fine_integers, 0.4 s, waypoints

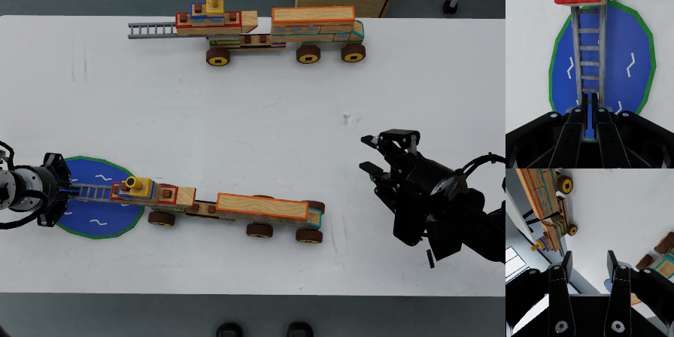R 405 -170 207, 59 50 -64, -73 -2 -69, 46. L 375 361 73, 19 -14 -97, -97 10 -21, 7. Camera 166 21 1005, 26 0 -97, -1 -100 0
40474,-16973,20685,-17848,14103,-2133,4574,37516,36118,7310,-20380,22970,-3659,679

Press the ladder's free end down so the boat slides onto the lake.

40472,-16972,20682,-17853,14106,-2153,4670,37297,35664,4112,-20353,23045,-3600,605
